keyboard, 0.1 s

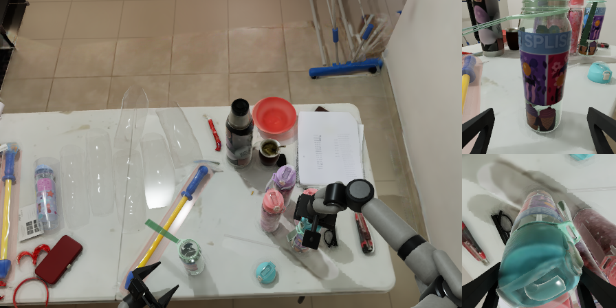R 219 1126 404, -1 100 0, -96 -1 29, 64. L -205 1253 277, 75 6 65, 65 0 -76, 87. Camera 1354, -1 88 48, 100 1 0

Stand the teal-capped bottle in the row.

R> a14 e1 x10
